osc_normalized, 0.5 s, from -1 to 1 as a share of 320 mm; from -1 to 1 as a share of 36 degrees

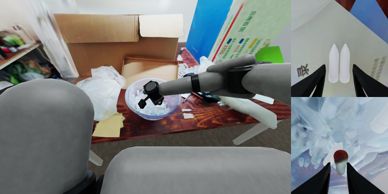R 494 -26 81, 17 -40 -90, 90 44 -2, 26. L 447 564 48, 3 -10 -99, -99 -17 -1, 42. Base. Camera 63 59 572, 70 0 -72, 0 -100 0

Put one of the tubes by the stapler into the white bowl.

[0.006, 0.004, 0.001, 0.008, -0.015, 0.008, 0.39, -0.013, 0.005, -0.014, 0.004, -0.001, 0.003, 0.05, 0.000, 0.000, 0.000]
